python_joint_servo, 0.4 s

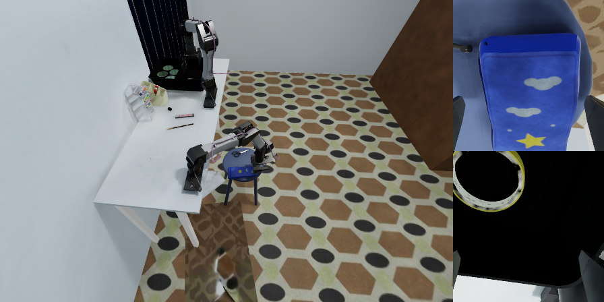R joints -52 81 69 -71 4 22, 142 -490 158, 3 -15 -99, -97 -26 1, 86. L joints -140 186 125 -23 3 31, -334 18 -331, -10 -3 -99, -16 99 -1, 87. Camera -197 831 846, 5 -63 -78, -100 -7 0
right.servo_j([-0.912, 1.406, 1.210, -1.235, 0.067, 0.388])
right.gripper.move(0.086)
left.servo_j([-2.450, 3.253, 2.176, -0.399, 0.044, 0.533])
left.gripper.move(0.087)

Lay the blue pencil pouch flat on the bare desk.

right.servo_j([-0.912, 1.406, 1.210, -1.235, 0.067, 0.390])
right.gripper.move(0.087)
left.servo_j([-2.449, 3.442, 2.405, -0.466, 0.037, 0.535])
